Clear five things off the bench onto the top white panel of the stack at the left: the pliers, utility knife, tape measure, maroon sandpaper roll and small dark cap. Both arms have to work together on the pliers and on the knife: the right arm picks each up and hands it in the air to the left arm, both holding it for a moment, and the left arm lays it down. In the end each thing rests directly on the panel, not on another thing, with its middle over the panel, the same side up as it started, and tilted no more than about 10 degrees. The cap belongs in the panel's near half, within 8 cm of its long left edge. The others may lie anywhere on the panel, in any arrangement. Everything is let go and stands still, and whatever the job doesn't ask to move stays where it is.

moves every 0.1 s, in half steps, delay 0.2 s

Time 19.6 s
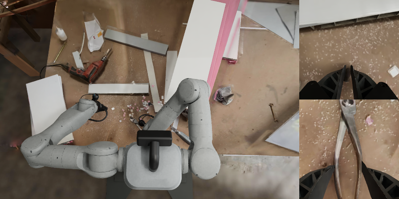C572 R497825301484598513564500577049e549700323 L422825343507594534598500480012e385720262

hold
hold
hold
hold
R500480500 L499464498
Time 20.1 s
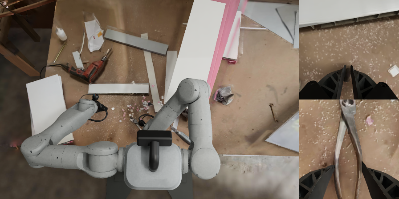C572 R497825301484598513564500577049e549699322 L422825343507594533598500480012e385719262

R500460500 L499428498
R493432504501496502490e507430483 L494384508
R488418508501494502490e512418477 L492366507
R471418526503486503490 L462366493505500503490
R455426536504482505490 L439378480505500503490
R441444551504478507490 L402418458
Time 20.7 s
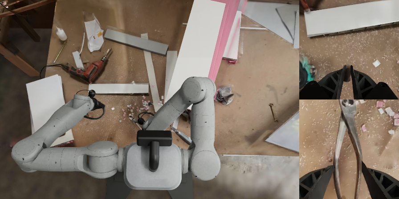C572 R496812302483598512562501578049e551688320 L422803341508595531598498480012e385705256

R432458557504474507490 L386450446e546376447
R430468564504472507490 L369480433e547396462
R430470562504470507490 L365498426497498505490
R430472562504472507490 L369504426
R429472561504472507490 L372500430
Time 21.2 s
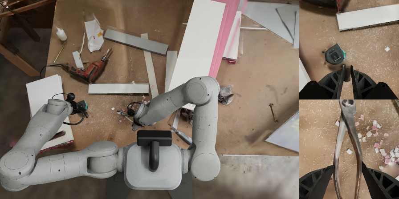C572 R481801314476597509542502591049e551680316 L398788330508594534598499479012e392680244

R429472561504472507490 L374500429
R428472559504474507490e482520508 L374500429
R430472558502474508490e477524507 L374500429
R433474553502474506490 L375500431
R446478549504480505490 L382520433
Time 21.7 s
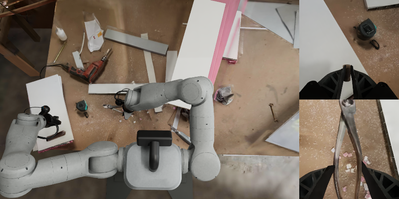C572 R466795327470595505519501598049e547682317 L370788314508594534598499480012e396674241

R454482540502484506490 L389536435
R475490521501492502490 L432564457
R492496509 L468580479
L498568494
L501542497
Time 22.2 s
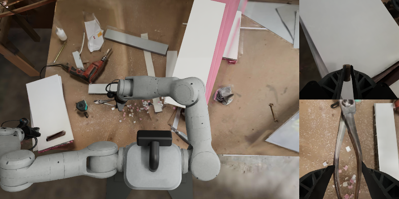C572 R454790337466594501503500600049e541685317 L342796299506594534598501481012e390683245

L500518500
Re506506504 L502506499
Re506506504
hold
hold
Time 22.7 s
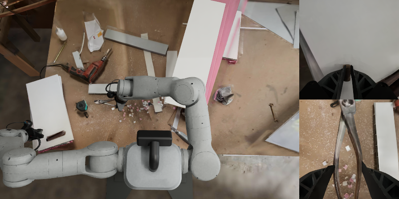C572 R454790337466594501503500600049e541685317 L341804299507594533598500480012e388689247

hold
L500500500500500500540
L500500500500500500540
L500500500500500500540
L500502500500500500525
L501468502500500500511
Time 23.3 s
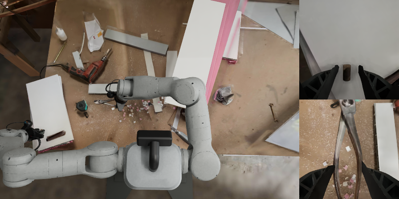C572 R454790337466594501503500600049e541686318 L342804299507594533598500480047e388688247

L503432501
L529408518502516499500
L558406532504532499500
L589428547506546498500
L603448551503552497500
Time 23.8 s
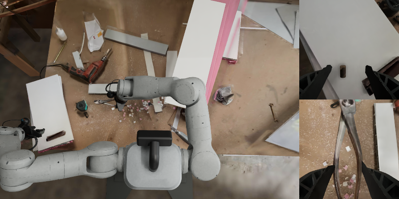C572 R454790337466594501503500600049e541686318 L346792300510594533596499473064e391682244

L614460556503556495500
L611460557505556496500
L610462555505556496500
L612462554505556496500
L613462556504556494500
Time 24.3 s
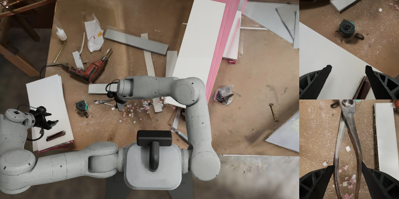C572 R454790337466594501503500600049e541686318 L372779313528592527574498432064e395675244

L614462556503556495500
L614464556505556496500
L614464556505556496500
L618482553504554494500
L619500550504550494500
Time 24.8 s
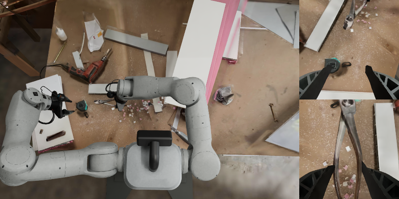C572 R454790337466594501503500600049e541686318 L400769327541590513532499405064e392678249

L607544531501534496500
L592578519501520496500e482568548
L566582504499510496500e488556533
L542568495
L528552495
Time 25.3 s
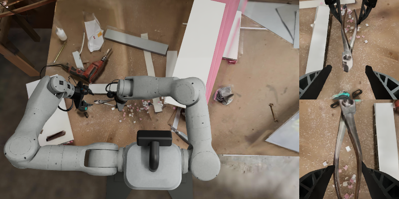C572 R454790337466594501503500600049e541686318 L425777337546589503502502400064e387692260

L524542496
L514522498
L505508496
hold
hold
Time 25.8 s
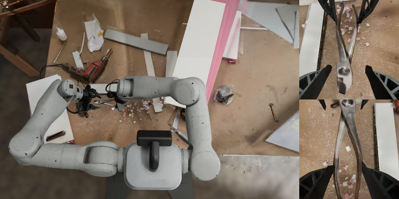C572 R454790337466594501503500600049e541686318 L431787336546589502501501400064e386700263

L500500506500500500460
L499500511500500500460
L497502505498500501460
L499502498498500501468
L499500498500500500477
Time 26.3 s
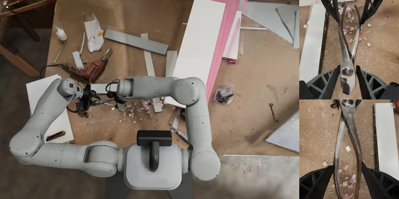C572 R454790337466594501503500600049e541686318 L431787338546589502501501400028e386700264

L497500499500500500477
L499500498500500500477
hold
hold
hold
